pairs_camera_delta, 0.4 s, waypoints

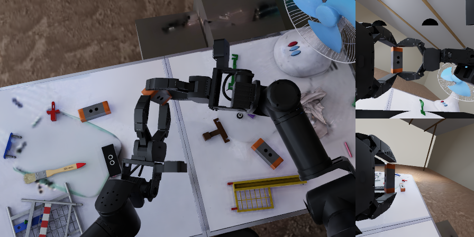R -70 -77 1000, -90 -4 43, 42 15 89, 106. L -59 -59 995, 9 -99 13, 43 15 89, 96. Camera 1112, 0 -34 -94

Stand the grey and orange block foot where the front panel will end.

R: position x=+7 y=+1 z=-3 rotation rx=+0.0 ry=-0.1 rz=+0.0 grip=+2 | L: position x=+0 y=-1 z=-2 rotation rx=+0.5 ry=-0.1 rz=+0.0 grip=-41
